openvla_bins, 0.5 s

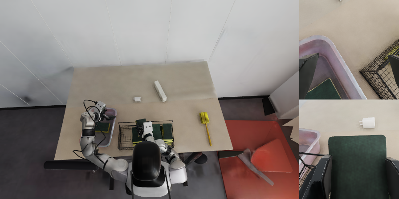R -51 150 1000, -36 -55 75, 93 -14 34, 50. L -255 92 1026, 53 -7 85, 78 43 -45, 80. Camera 1110, -2 -50 -86

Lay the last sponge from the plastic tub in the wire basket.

128 128 127 128 128 127 109 100 110 143 126 65 91 253
